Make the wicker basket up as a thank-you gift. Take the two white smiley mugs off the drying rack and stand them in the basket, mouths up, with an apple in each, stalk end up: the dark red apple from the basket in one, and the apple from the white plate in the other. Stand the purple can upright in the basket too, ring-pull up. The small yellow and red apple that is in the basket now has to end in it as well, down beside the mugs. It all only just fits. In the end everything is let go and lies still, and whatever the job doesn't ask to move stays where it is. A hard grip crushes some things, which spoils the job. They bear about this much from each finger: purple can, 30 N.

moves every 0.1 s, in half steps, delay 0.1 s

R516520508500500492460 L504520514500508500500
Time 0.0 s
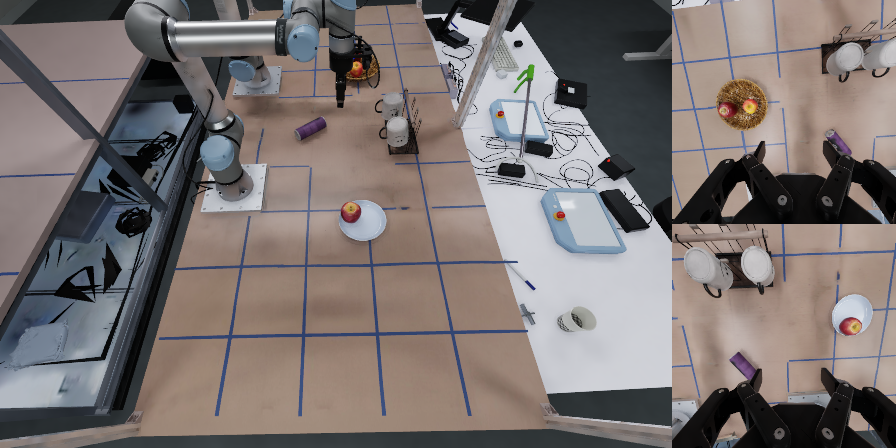C560 R498670473496600498498498400089 L509660586503600498494499400089

R534540518500500484460 L506538530500516500500
R566578536502498468460 L514580562502534500494
R594610550502498456490 L520612590502548500494
R614636562502496446468 L524640610502560502494
R626650567502496440483 L529656624502566502490
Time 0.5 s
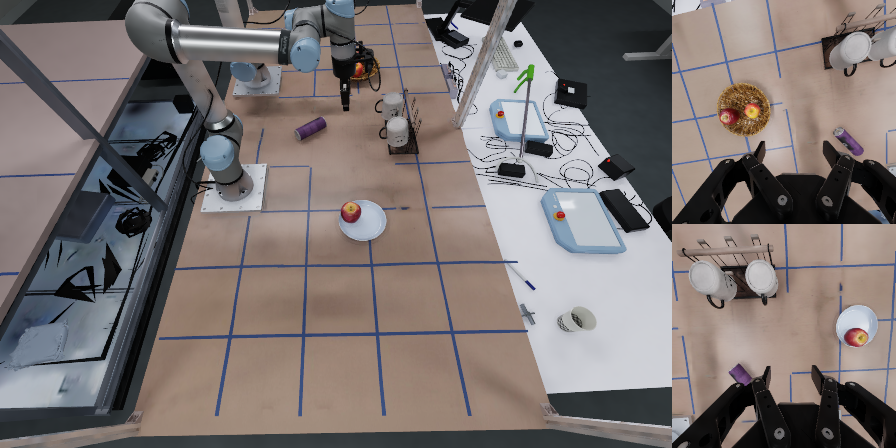C560 R505678477507600498499498400058 L510668592503600499482499402087

R630658571502496436500 L529666632502570502500
R632660573502496434500 L529672634502572502500
R626654571502496436500 L529674636502572502500
R620646567502496440500 L529674638502572502500
R596618556502498452500 L527668632502570502500
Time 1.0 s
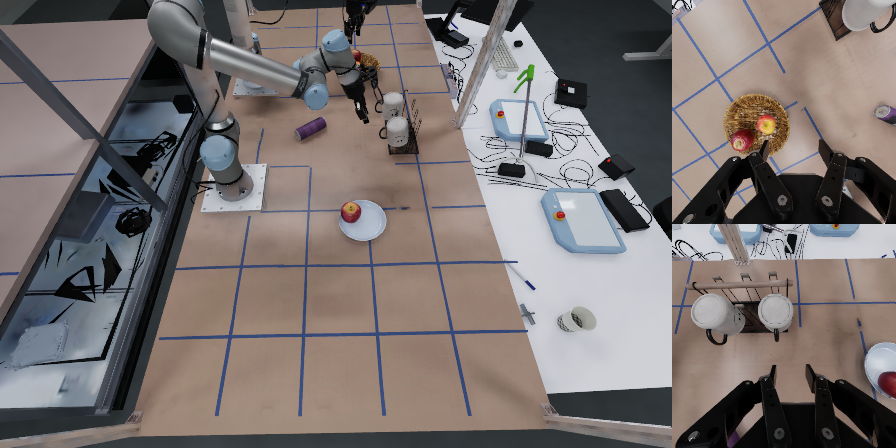C560 R526701487539592499501499400048 L515693612501600499448500415079

R574592544502498462500 L525660626502566502500
R546560528502500476500 L520630602502554502500
R526536516502500486500 L516602580502542502500
R512520508500500492500 L510566552502528500500
R506510504 L506540532500518500500
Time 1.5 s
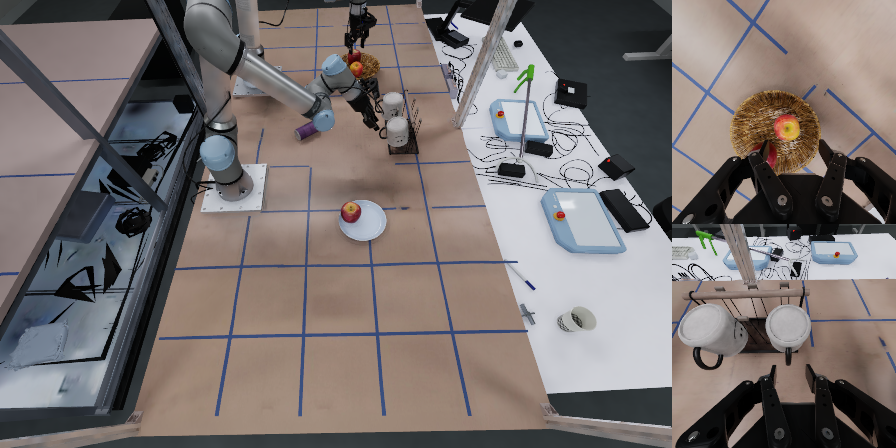C560 R536714493555583500501500400048 L519714629500600500424500435079

R502504502 L502522518500510500500
L500512508
L500506504
L500504502
hold
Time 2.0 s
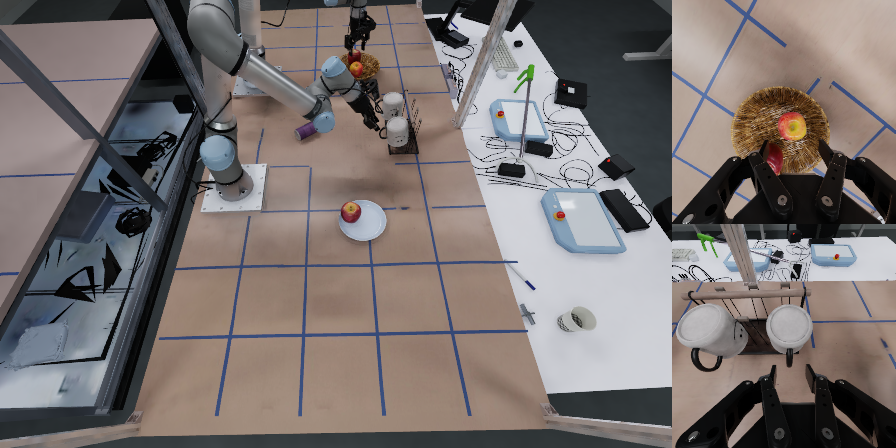C560 R537715494557582500501499400048 L519718632500600500420500440079

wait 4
R510516500
R520530500502500502500
R536554500 L500516498500506500500
R550570500 L498534498500512500500
R552574500 L498568498500518500500
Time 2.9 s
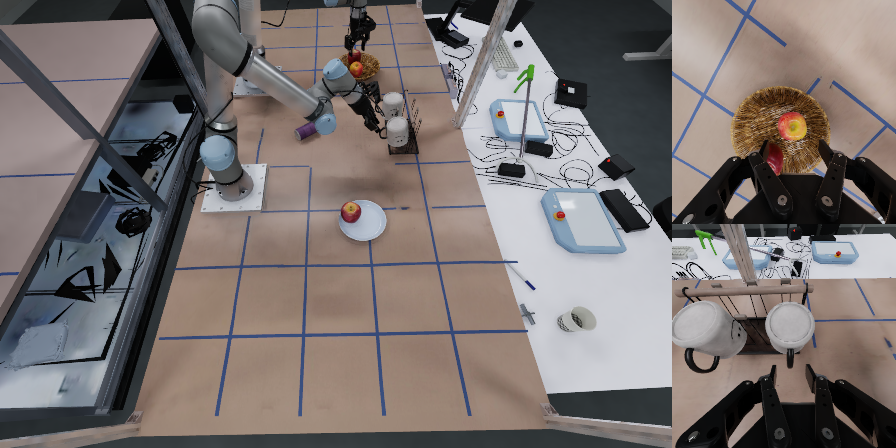C560 R539719494556583500501500400048 L519719632500600500420500440079

R552570500 L498598498500522500500
R540554500 L498610498500518500500
R532540500 L500614498500512500500
R520524500 L500596498500506500500
R514514500 L500576498
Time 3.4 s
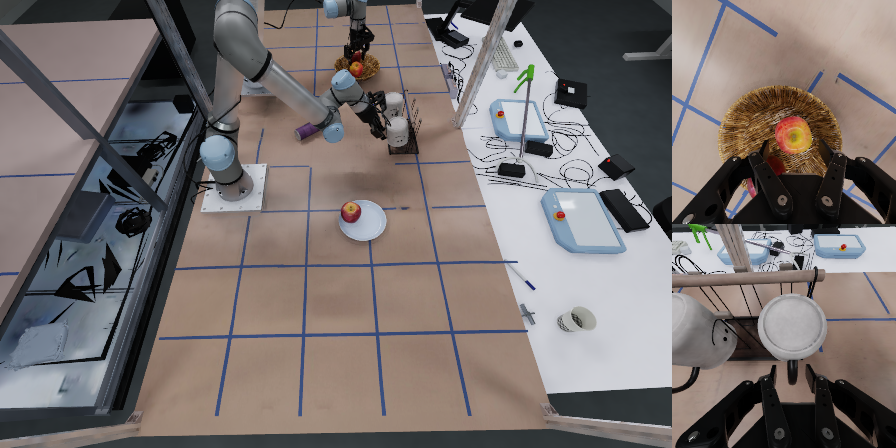C560 R545728494556583501501500400048 L519732632500600500415500447079

R508508500500500500460 L498550498
R506504500500500500460 L498530498
R506502500500500500460 L500514500500502500460
R504500500 L500504500500502500460
R504500498500500500461 L500500500500502500460
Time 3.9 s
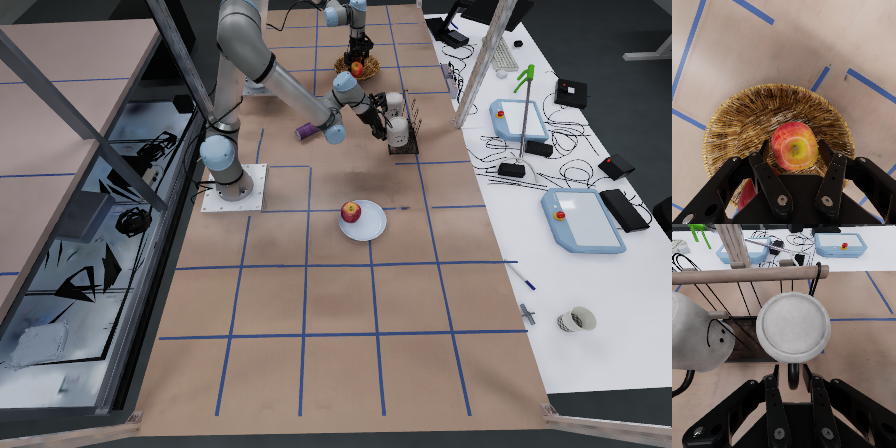C560 R546730494556583501501500400032 L519739632500600500415500448079

R502500498500500500475
R502500498500500500489 L500498500500500500460
R500500498500500500489 L500498500500500500460
R500500498500500500489 L500498500500500500460
L500498500500500500460
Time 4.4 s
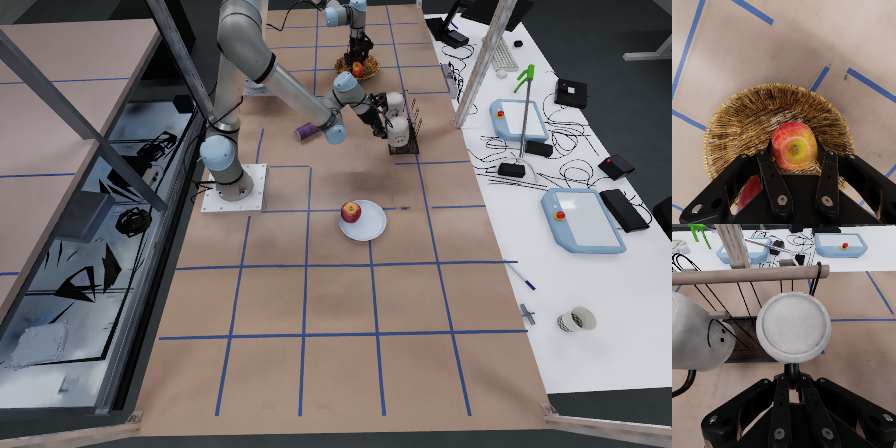C560 R546730494556583501501500400011 L519739631500600500415500448064

R498490500 L500490498
R494482500 L500480498
R488456500 L496478484
R482432500 L496480470
R474406500 L496490468
R466390500 L496502470
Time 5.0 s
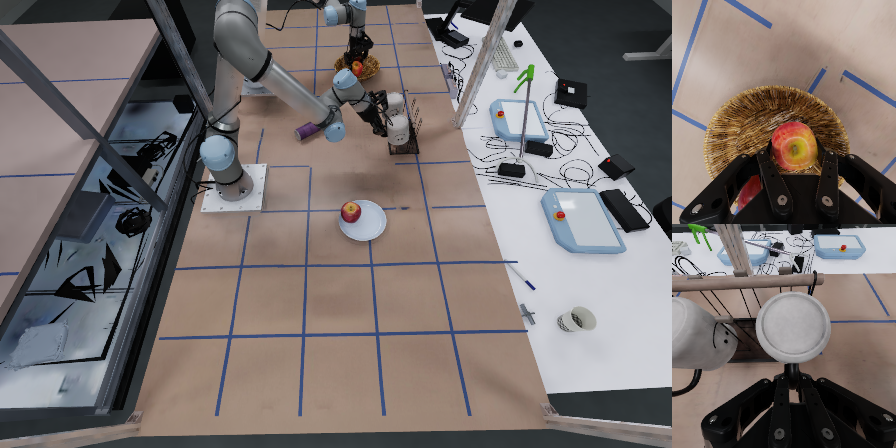C560 R546726494555583501501500400011 L519738630500600500415500448064

R462378502 L496510478
R460370502 L498512486
R456374518510502498490 L498510492
R454376532518504498490 L498508496
R448394582544512496490 L500506498500500500519
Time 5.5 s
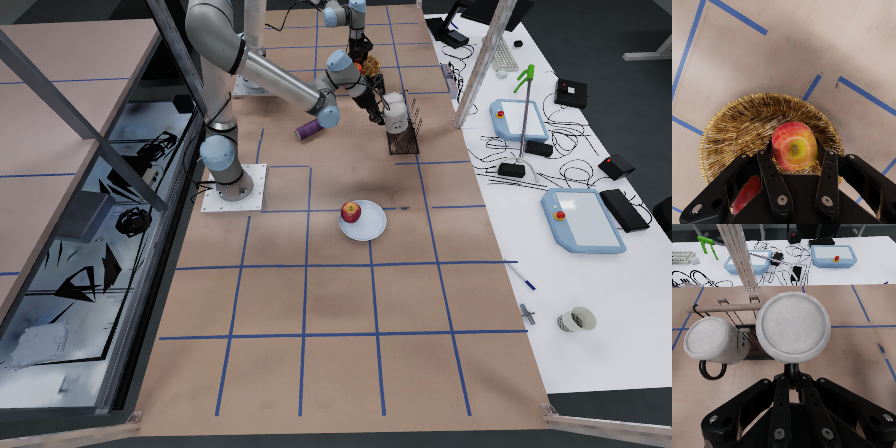C560 R540708494555583501501501400011 L518738627500600500415500448064

R443410624566520496490 L500504498500500500519
R435426662586526500490 L500488500500500500519
R431436686598530504490 L500472500500500500519
R427440700606530508490 L500434498498504500518
R427442706610528514490 L502398498496508500500
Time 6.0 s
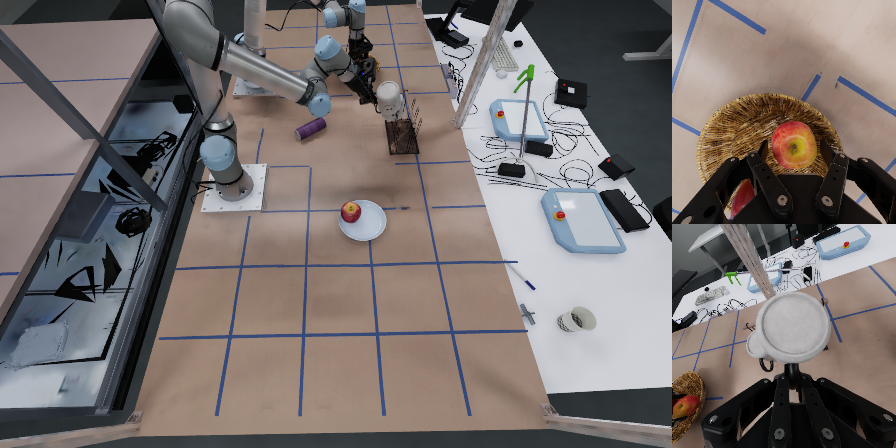C560 R532695512558578523490535407011 L518738627500600500415499448082

R425444708612526520490 L506376494480526498460
R423444708612522524490 L506366492466542498460
R423446708612518532490 L508364488450560498460
R421446708610514536490 L510364486440574496490
R421446708610508542490 L510364484432582492466
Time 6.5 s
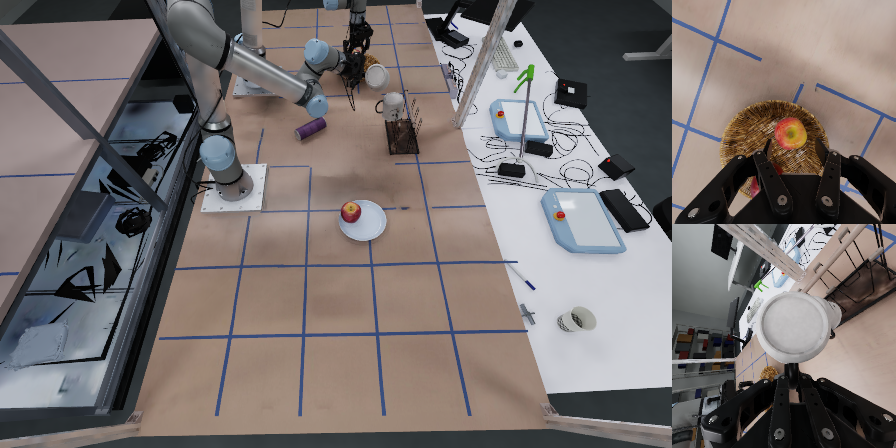C560 R522687543557560556474578443011 L518722626498599487408493462062

R419446708608504544490 L510364484428584488482
R421444708608500548490 L512364484424584480494
R419444708606496552490 L512366484422582474494
R421446704602490556490 L512368484420578466500
R421448698598484558490 L512366484420574460500
